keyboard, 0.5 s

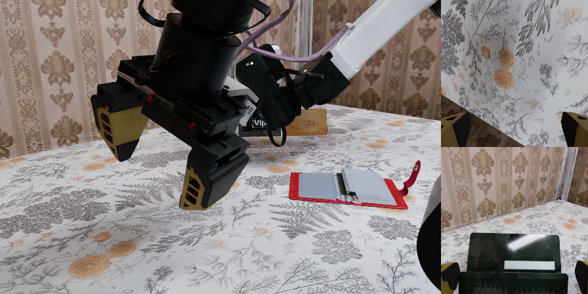R 82 127 754, -5 5 100, 100 -5 5, 92. L -58 118 308, -35 91 21, 78 41 -47, 75. Camera 228, 0 30 95, 100 0 0

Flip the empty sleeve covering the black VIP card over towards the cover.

R> d1 r10 s3 k2 e1 x1
